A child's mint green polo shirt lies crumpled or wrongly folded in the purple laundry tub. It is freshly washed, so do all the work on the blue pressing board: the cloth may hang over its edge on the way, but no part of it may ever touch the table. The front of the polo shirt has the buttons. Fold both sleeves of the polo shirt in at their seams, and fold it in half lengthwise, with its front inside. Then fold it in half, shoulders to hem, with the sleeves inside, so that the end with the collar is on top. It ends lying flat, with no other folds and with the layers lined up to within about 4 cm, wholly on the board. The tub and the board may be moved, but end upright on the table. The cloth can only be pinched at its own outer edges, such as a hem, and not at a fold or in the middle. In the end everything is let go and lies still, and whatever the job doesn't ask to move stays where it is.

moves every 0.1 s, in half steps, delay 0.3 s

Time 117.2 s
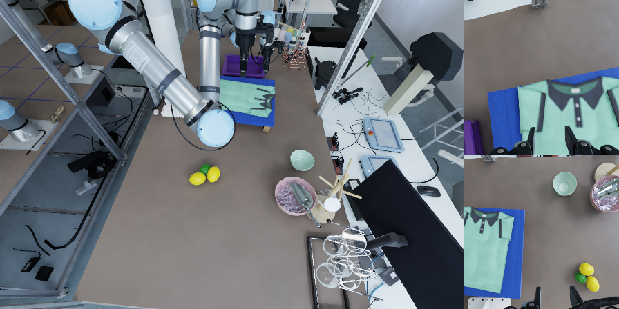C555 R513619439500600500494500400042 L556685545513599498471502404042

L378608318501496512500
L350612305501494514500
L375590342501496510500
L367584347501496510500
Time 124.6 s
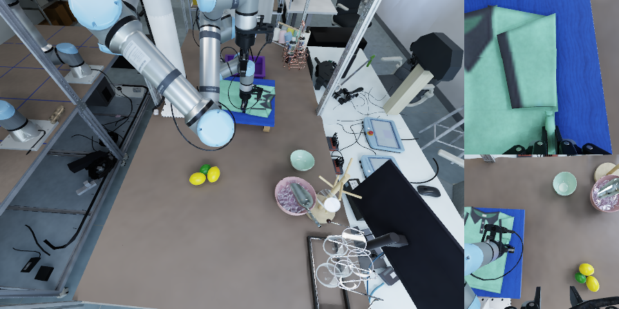C555 R513619439500600500494500400042 L521723493500600500476500403012

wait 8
L501452508
L504406516
L508364535
L514340555
L519340580496500500490
L515378569
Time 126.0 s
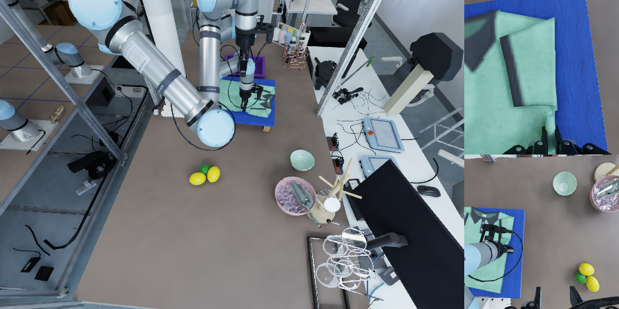C555 R513619439500600500494500400042 L521718493500600500476500403012

L519382584490500501490
L516414575490500503490
L515434569488500503490
L514452559490500503490
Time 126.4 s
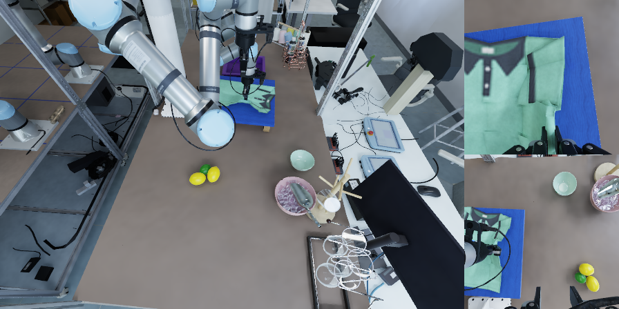C555 R513619439500600500494500400042 L523700500500600499476499403012

L512464553490500503490
L511470549490500503490
L511472547490500501490
L511474545490500501490
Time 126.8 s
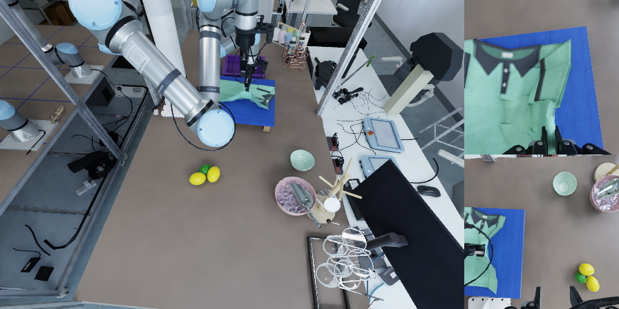C555 R513619439500600500494500400042 L525691508499600494477494403012

L511476543490500501490
L511480545490500503490
L511482545490500503490
L511486547490500503490
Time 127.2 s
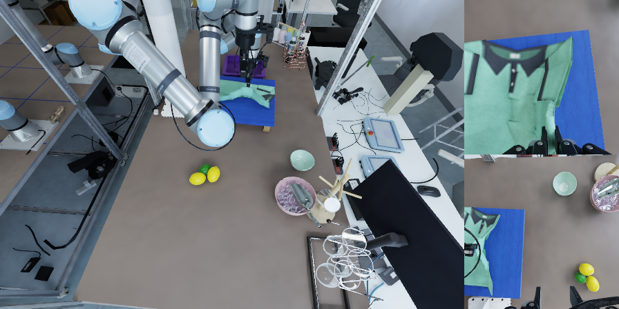C555 R513619439500600500494500400042 L526688513498600490477490403012

L511488549488500503490
L511488549488500503490
L511488549488500503490
L511488549488502503490
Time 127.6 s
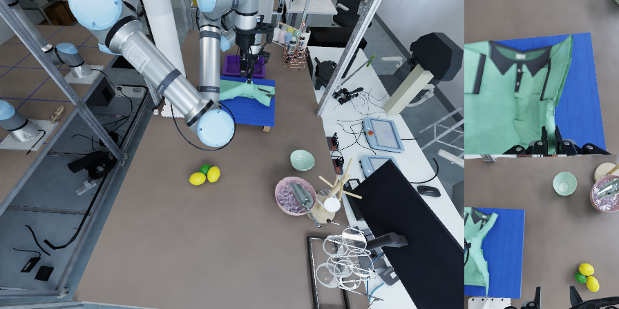C555 R513619439500600500494500400042 L527686518497599487477486404012

L511490547488502501490
L511492547488500501490
L511496549488500501490
L511500549488500503490
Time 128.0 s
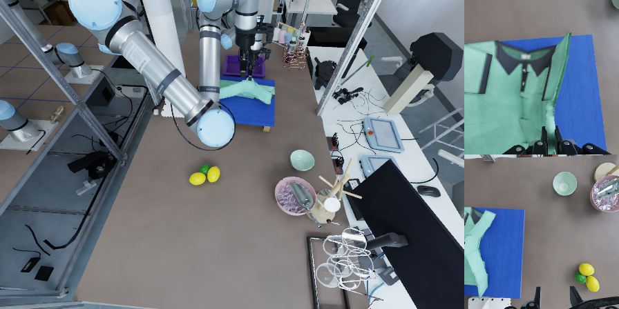C555 R513619439500600500494500400042 L529684523495598482477482404012

L511502549488500503490
L511502549488500503490
L511502549488500503490
L511502551486500503490
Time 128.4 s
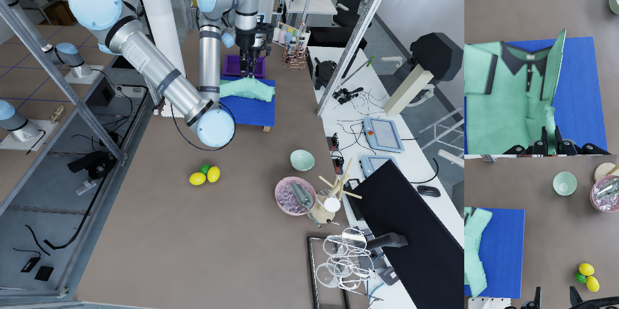C555 R513619439500600500494500400042 L530683528495597477477477406012

L511502549488500503490
L511508547486500503490
L511512545486500503490
L509518545486500503490
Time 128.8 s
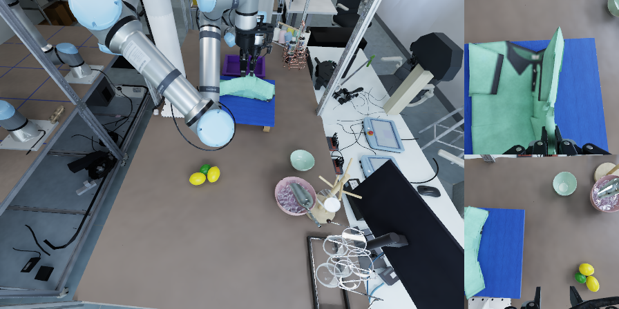C555 R513619439500600500494500400042 L531684535493596472477471407012

L509520543486500503490
L509522543486500503490
L511524545486500503490
L511526545486500503490
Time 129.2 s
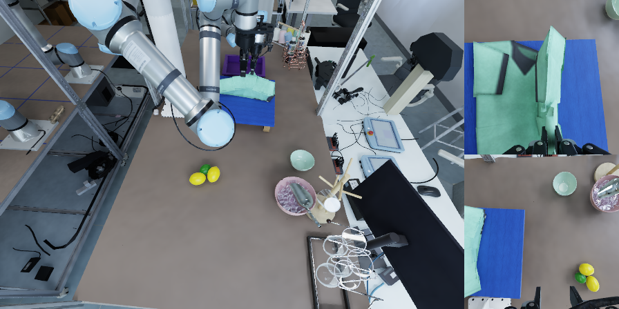C555 R513619439500600500494500400042 L533685540492594466478465409012

L510524541488500503490
L508528539488500503490
L508532535488500503490
L508536533488500503490
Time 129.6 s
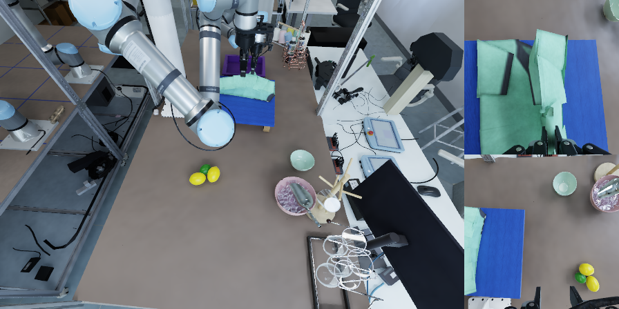C555 R513619439500600500494500400042 L534688545491592461478460411012

L508538533486500503490
L508538533486498503490
L508540533486498503490
L508540533486498503490
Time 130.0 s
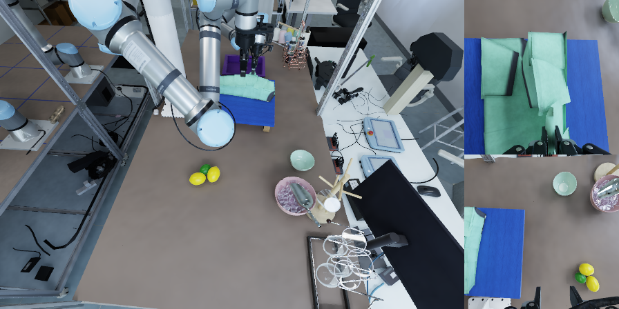C555 R513619439500600500494500400042 L535691548490590457478456413012

L507538531488500503490
L507538531486500503490
L507536531484500504490
L508538533484500504490
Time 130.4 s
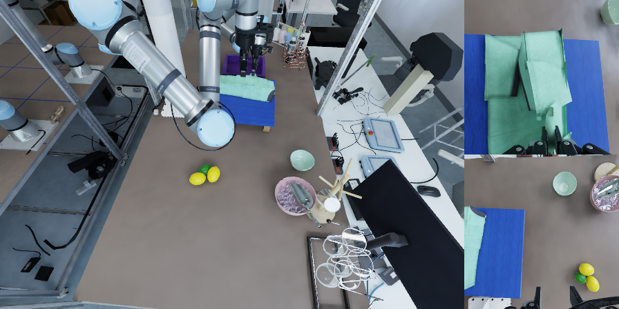C555 R513619439500600500494500400042 L536696552488586451479450416012

L508538533482500504490
L508538535482500504490
L506536534482500504490
L506534534485500506490
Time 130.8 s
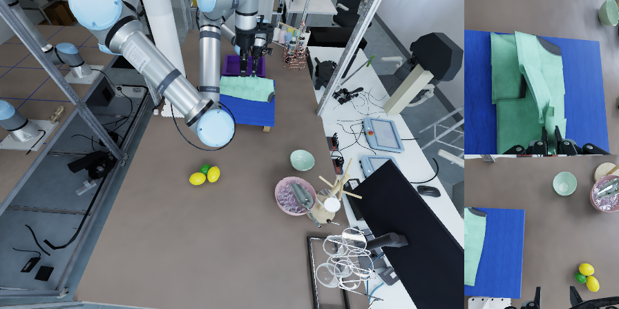C555 R513619439500600500494500400042 L537700555487583446480444419012

L505528528486500503490
L505526526488500503490
L505524524488500503490
L504524522490500503490
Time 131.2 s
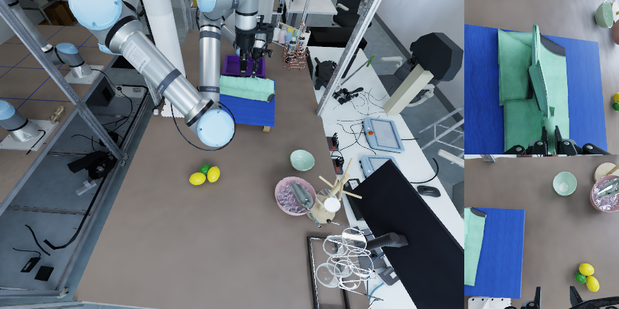C555 R513619439500600500494500400042 L537704559486579440481438424012

L504522522490500503490
L504520520490500503490
L504518516490500503490
L503516514492500503490
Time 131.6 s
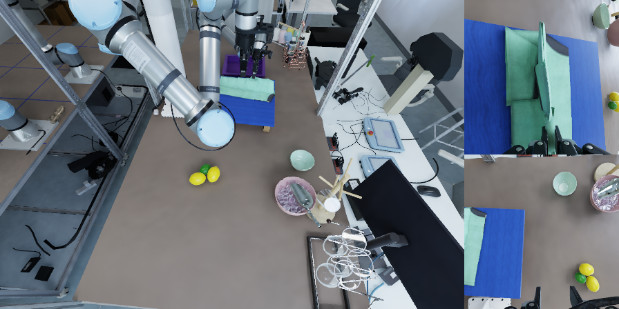C555 R513619439500600500494500400042 L538707561485575436482434427012

L503514512492500503490
L503512512494500501490
L503512510494500501490
L503510510
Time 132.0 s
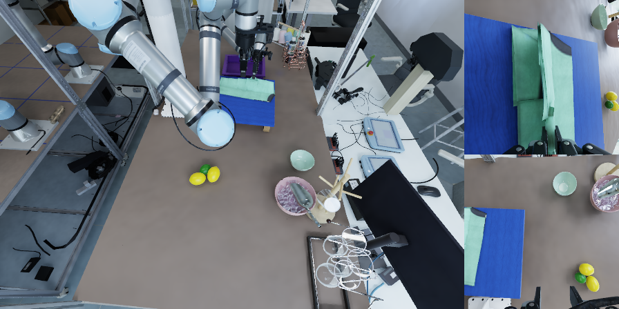C555 R513619439500600500494500400042 L538710563484573433483431429012

L503510508494500501490
L503508508
L503508506
L503506506496500502490
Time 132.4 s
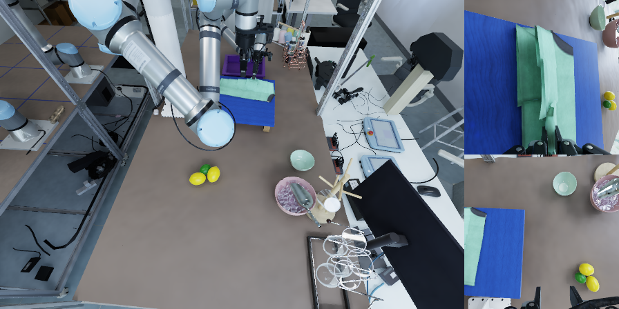C555 R513619439500600500494500400042 L538711565483571432483430431012

L501506506
L501506506
L503506506496500500490
L503506506
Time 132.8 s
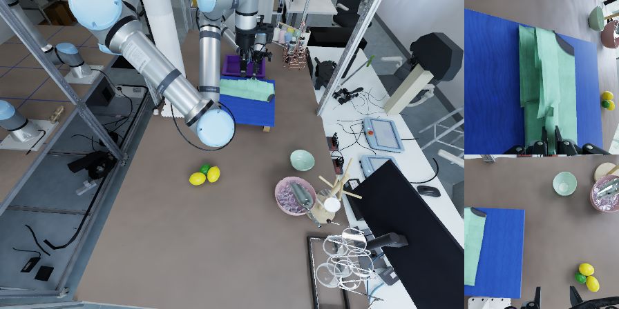C555 R513619439500600500494500400042 L539712565483570430483428432012

L503506506
L503506506496500500490
L503506506
L503506506
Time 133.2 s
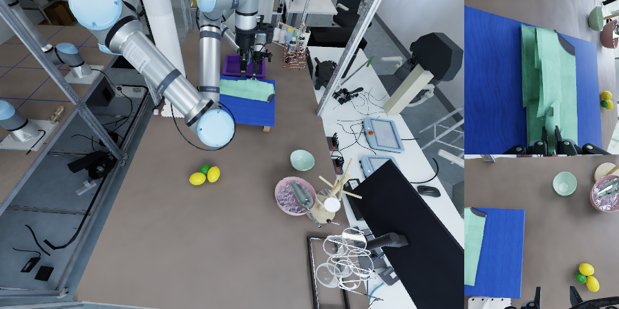C555 R513619439500600500494500400042 L539713566483569429484427433012

L502504504
L500502504
hold
hold
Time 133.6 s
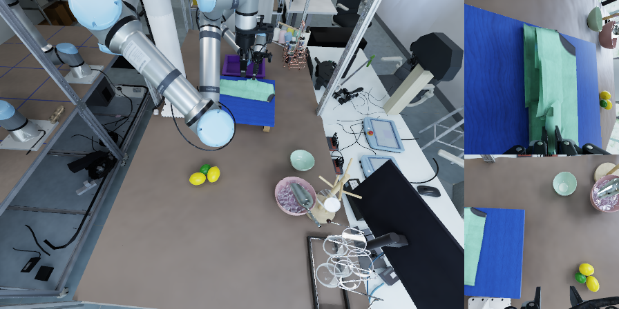C555 R513619439500600500494500400042 L539714567483568428484426434012

hold
L500498502498498500530
L500498502498498500530
L500498502500498500530
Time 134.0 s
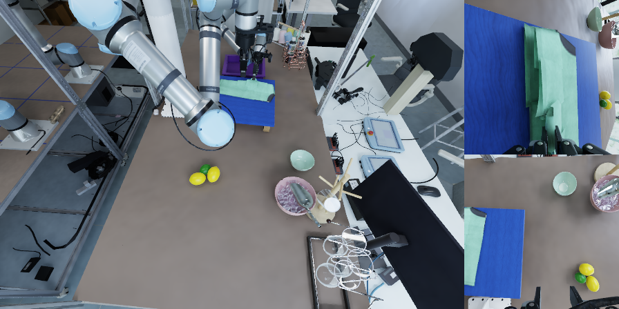C555 R513619439500600500494500400042 L539714567483567428484426435012

L502500502500500500530
L507466523502500500521
L513432545504500500505
L511414547520500496500
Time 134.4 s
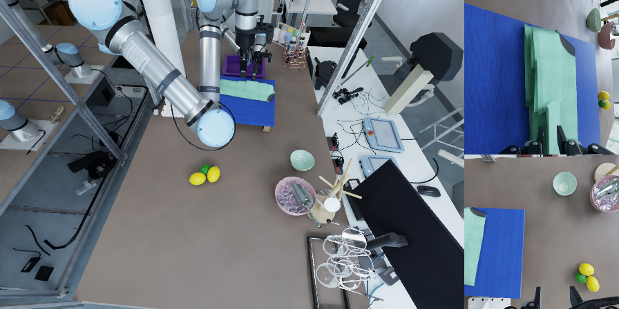C555 R513619439500600500494500400042 L539714567483567428484426435028

L508406541533500492500
L505406528545502489500
L500406518553502488500
L497408512557502488500
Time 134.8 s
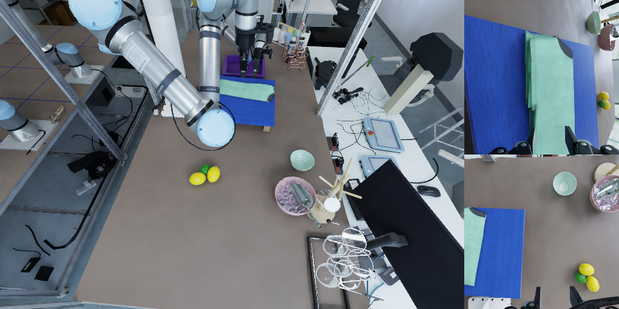C555 R513619439500600500494500400042 L540708571484569430484428433042

L495408511559502486500
L493428511547502489500
L493448509533502492500
L492466505520502496500
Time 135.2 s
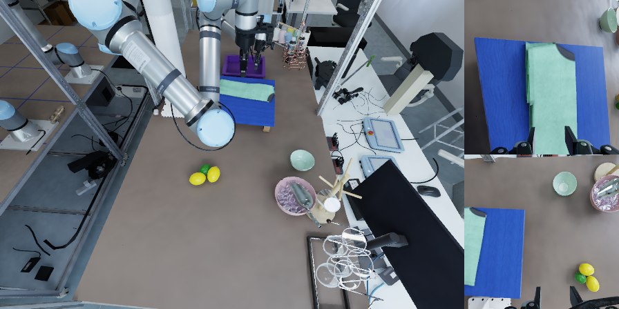C555 R513619439500600500494500400042 L542697573487583445481444420041

L496482502510502499500
L498490500
L498494498
L500496496
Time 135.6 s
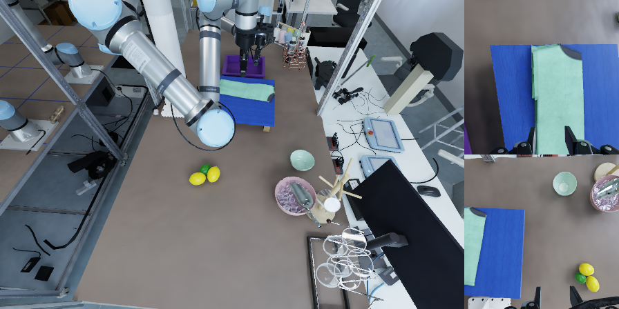C555 R513619439500600500494500400042 L541690574490591459479458412041

L500496496
L500498496
hold
hold
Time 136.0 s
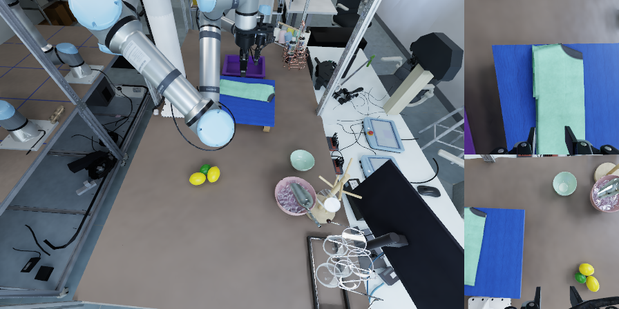C555 R513619439500600500494500400042 L541690574490591461479459411041

hold
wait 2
L504506500500496500500
L513514491504490502500
L528526479509478505500
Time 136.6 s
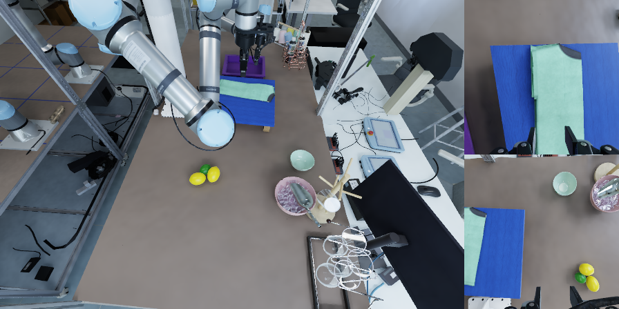C555 R513619439500600500494500400042 L541689574490591460478459411041

L546540461513466511500
L563554445518452514500
L577566429522440518500
L585576414526428519500
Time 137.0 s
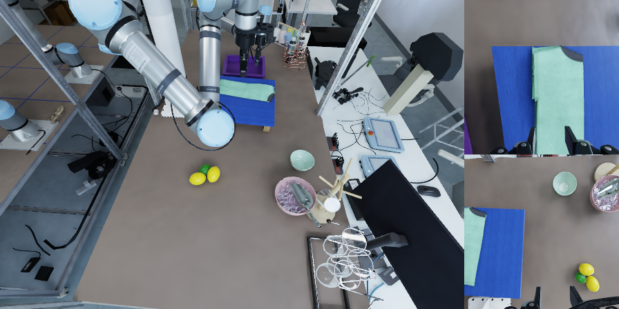C555 R513619439500600500494500400042 L542690573491591461480459411041

L590580404528420519500
L591582394532412519500
L589580388534408518500
L582574383534404516500
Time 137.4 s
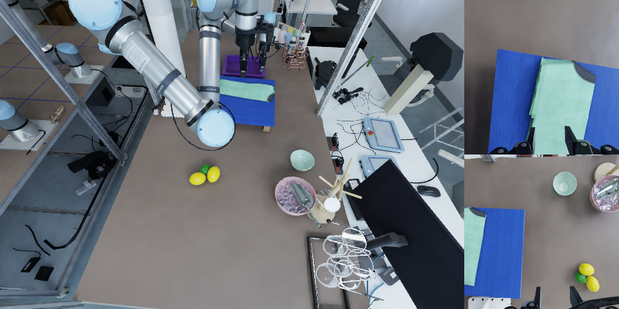C555 R513619439500600500494500400042 L551698565493594467506467406041

L572568384534404515500
L562558385533406511500
L551548390533410507500
L540538399531416505500
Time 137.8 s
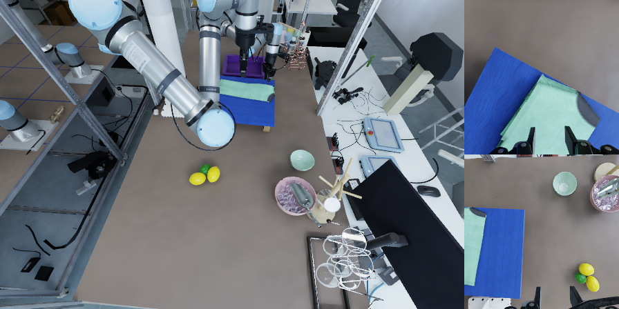C555 R513619439500600500494500400042 L561706554495597476538480410041

L531530410528424501500
L522522423524434499500
L514514438520446500500
L507510455514462499500
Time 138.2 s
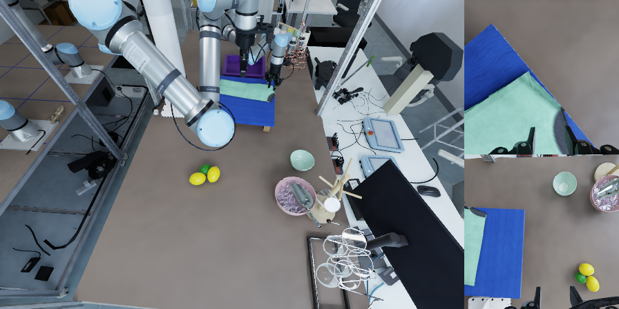C555 R513619439500600500494500400042 L569713540498599489571493430041

L503506472508476499500
L500504484506486499500
L499502492502492500500
L498502496
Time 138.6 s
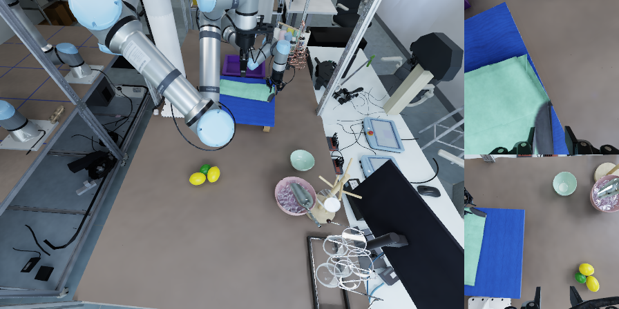C555 R513619439500600500494500400042 L571715531500600498587499450041

hold
hold
hold
hold
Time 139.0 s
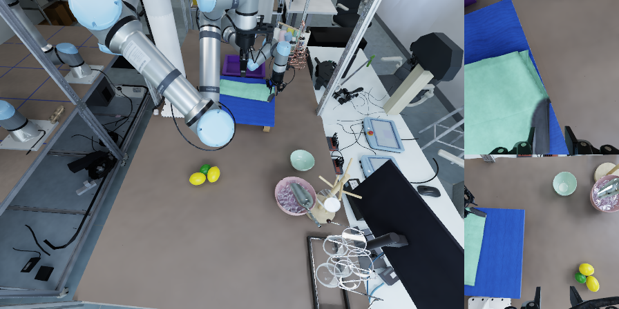C555 R513619439500600500494500400042 L572716530500600500590500456041

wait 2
L500502500
hold
L500504500
L500506500
L500508502
L498510502
L498510504
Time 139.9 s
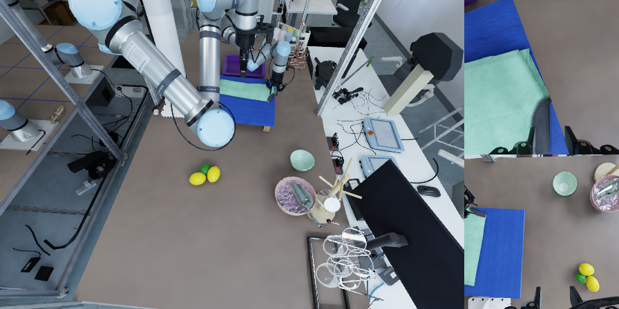C555 R513619439500600500494500400042 L571716529500600500590500456041

L498512504502500500500
L499512506
L499512506
L499512506
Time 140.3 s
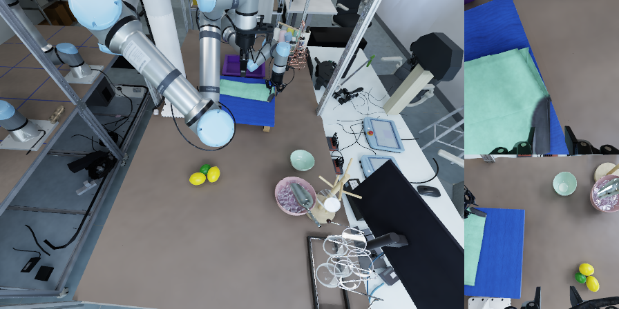C555 R513619439500600500494500400042 L571716529500600499590500456041

L498512504
L498512504
L499512506
L499512506
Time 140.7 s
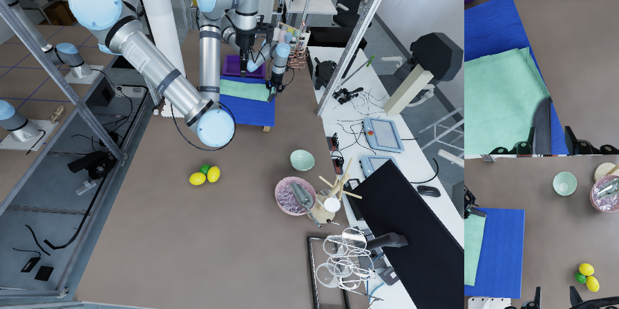C555 R513619439500600500494500400042 L571717529500600500590500456041

L499512506
L499512506
L499512506
L500512504
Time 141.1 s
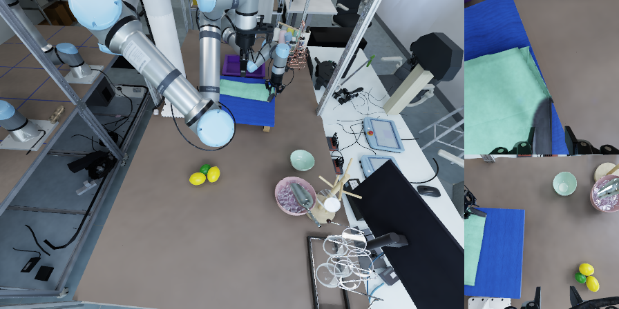C555 R513619439500600500494500400042 L571718529500600500589500455041

L500512504
L500512504
L500512504
L500510504
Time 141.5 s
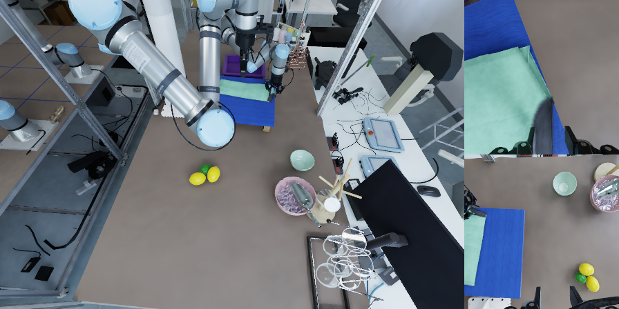C555 R513619439500600500494500400042 L571719529500600500589500455041

L500510504
L500510504
L500512504
L500512504
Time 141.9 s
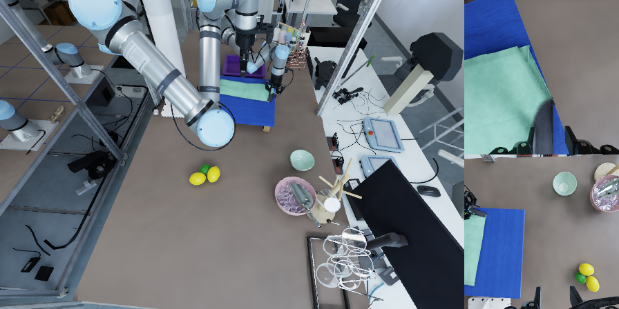C555 R513619439500600500494500400042 L571720530500600500590500455041

L500512502
L500512502
L500512502
L500510502
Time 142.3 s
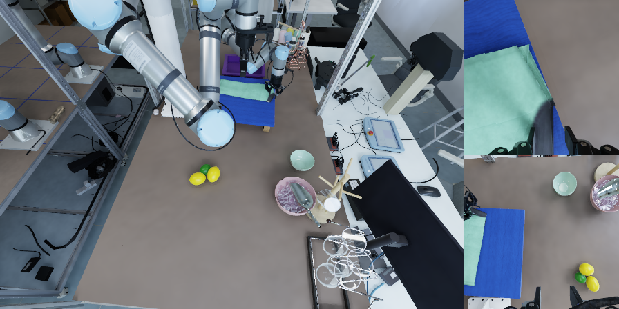C555 R513619439500600500494500400042 L571721530500600500590500455041

L500510502
L500500500
hold
L500498500
